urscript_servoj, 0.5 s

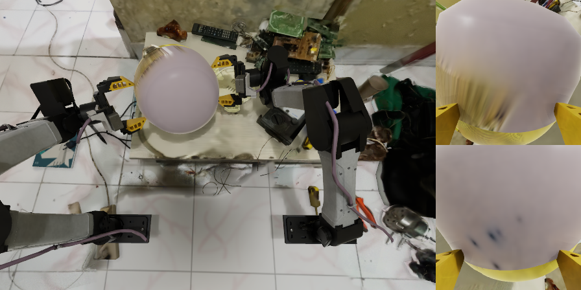R joints 17 144 86 59 -83 -47, 437 2 116, -18 98 1, 66 11 74, 94. L joints 13 96 44 3 77 96, 349 228 155, 37 -91 -17, -67 -13 -73, 94. Camera 91 -4 644, 27 0 -96, 0 -100 0
servoj([0.3049, 2.5151, 1.5095, 1.0245, -1.4438, -0.8144]) # right
rq_move(1) # right
servoj([0.2316, 1.6724, 0.7709, 0.0457, 1.3462, 1.6794]) # left
rq_move(0) # left

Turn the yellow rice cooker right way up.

servoj([0.3561, 2.5048, 1.5220, 1.0458, -1.4605, -0.7642]) # right
rq_move(0) # right
servoj([0.1904, 1.6808, 0.7858, 0.0424, 1.3282, 1.6925]) # left
